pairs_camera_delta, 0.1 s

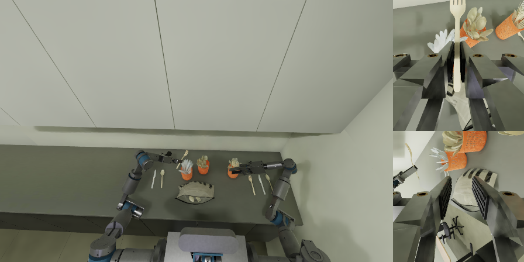R 251 280 1164, -83 25 50, 52 67 53, 29. L -118 218 1198, 53 24 81, 82 12 -57, 7. Camera 1283, -1 -67 -74

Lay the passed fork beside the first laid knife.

R: grip=+2 | L: position x=-80 y=+41 z=+61 rotation rx=-1.0 ry=-9.8 rz=-5.5 grip=-7
